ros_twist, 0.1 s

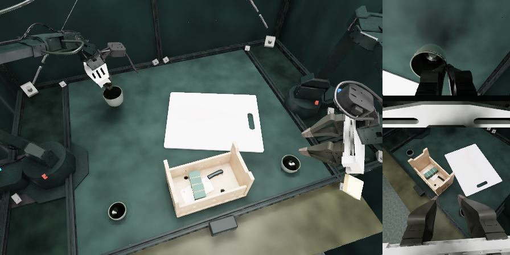R -274 -180 272, 49 58 -65, 76 -65 -1, 43. L 215 234 115, 6 -24 -97, 97 23 1, 3. Camera -461 150 705, 56 -19 -81, -31 -95 1

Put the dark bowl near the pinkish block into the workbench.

right_twist: {linear: {x: 0.000, y: 0.000, z: 0.000}, angular: {x: 0.00, y: 0.00, z: 0.00}}
right_gripper: {position: 0.043}
left_twist: {linear: {x: -0.118, y: -0.081, z: 0.057}, angular: {x: 0.00, y: 0.00, z: 0.03}}
left_gripper: {position: 0.000}
